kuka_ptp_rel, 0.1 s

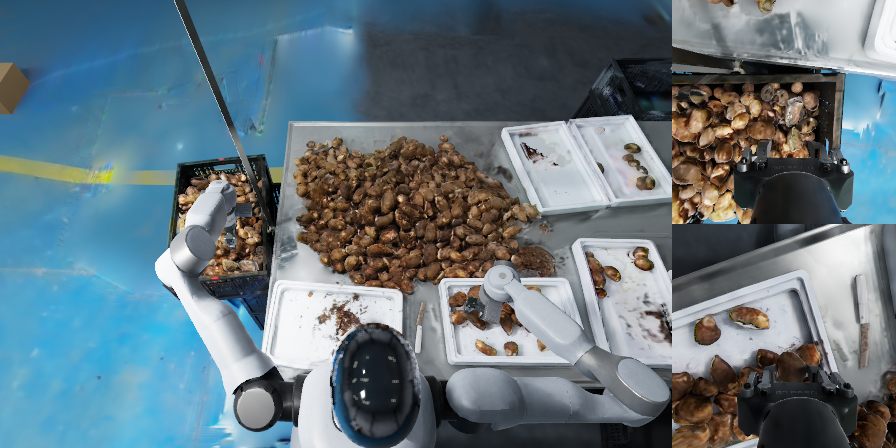R joints 3 3 -58 119 -23 38 -70, 305 -388 100, 0 0 -100, 33 94 1, 46. L joints 136 54 -49 -58 -50 6 58, 578 453 114, 1 9 -100, -100 -10 -2, 56. Camera -93 42 1402, 50 2 -86, 1 -100 -2

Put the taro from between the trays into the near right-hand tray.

R: PTP_REL {A1 -9.67, A2 -3.59, A3 7.25, A4 1.62, A5 -7.66, A6 0.87, A7 6.13}
R: GRIP(0.0)
L: GRIP(55.9)
